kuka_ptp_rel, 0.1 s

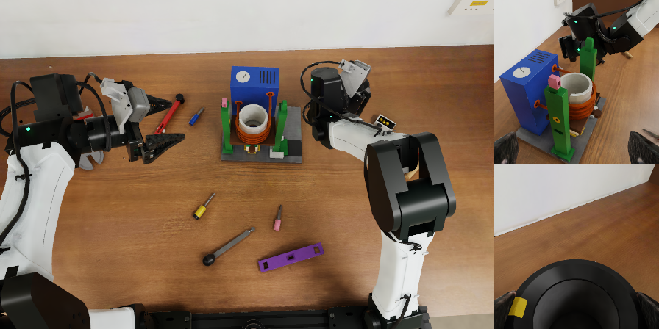R joints 10 127 78 18 49 20, 558 -268 103, 69 -64 -34, -65 -75 9, 71. L joints 10 92 74 -42 69 58, 371 158 265, 35 -89 -31, -93 -37 1, 76. Camera 70 30 787, 37 -2 -93, -3 -100 1

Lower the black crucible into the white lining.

R: PTP_REL {A1 0.30, A2 -1.68, A3 1.66, A4 -3.82, A5 0.15, A6 0.81}
R: GRIP(30.3)
L: GRIP(76.4)
